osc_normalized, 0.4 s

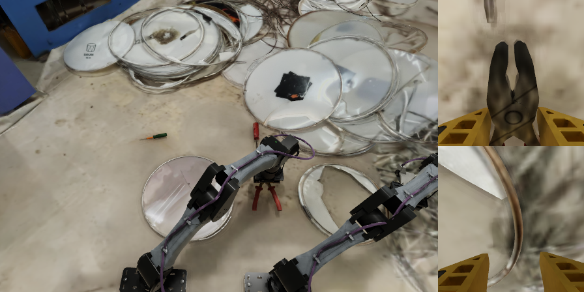R 261 -606 72, -1 1 -100, -25 -97 -1, 42. L 354 -170 39, 12 -1 -99, 1 -100 1, 36. Camera -116 -5 945, 56 1 -83, 3 -100 1

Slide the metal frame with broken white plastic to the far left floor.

[0.001, -0.004, -0.006, 0.001, -0.004, 0.001, 0.10, -0.001, 0.000, 0.013, 0.010, 0.014, -0.002, -0.21]
